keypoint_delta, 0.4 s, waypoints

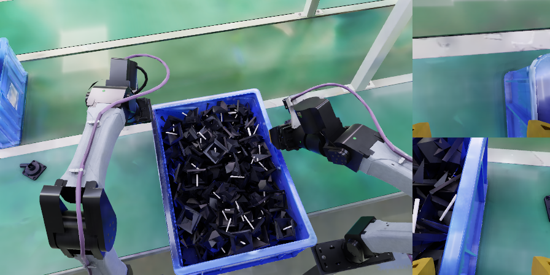R 214 710 482, -27 68 68, 94 3 35, 53. L -195 710 528, -6 86 50, 98 -3 17, 53. Camera 909, 0 84 54, 100 0 0

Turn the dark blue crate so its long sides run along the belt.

R481490485529506515526501496 L536497503485506494494501490
